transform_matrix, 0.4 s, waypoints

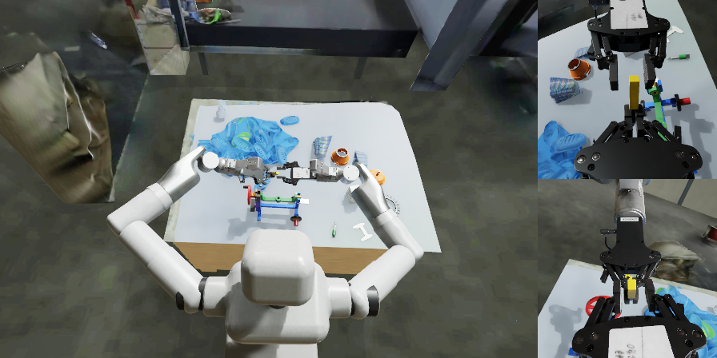R 452 -15 333, 3 100 -4, 94 -2 34, 27. L 462 20 301, 11 -89 -44, -95 4 -32, 4. Camera -122 19 1243, 51 1 -86, 3 -100 1
right matrix: -0.341 0.940 0.031 0.452 0.048 -0.016 0.999 -0.015 0.939 0.342 -0.040 0.333; gripper: 0.027
left matrix: -0.305 -0.946 0.109 0.462 -0.452 0.043 -0.891 0.020 0.838 -0.322 -0.440 0.301; gripper: 0.004

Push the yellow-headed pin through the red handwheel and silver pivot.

right matrix: -0.337 0.941 0.034 0.451 0.054 -0.017 0.998 -0.007 0.940 0.338 -0.045 0.332; gripper: 0.010
left matrix: -0.317 -0.942 0.108 0.462 -0.458 0.052 -0.888 0.020 0.831 -0.331 -0.448 0.301; gripper: 0.000
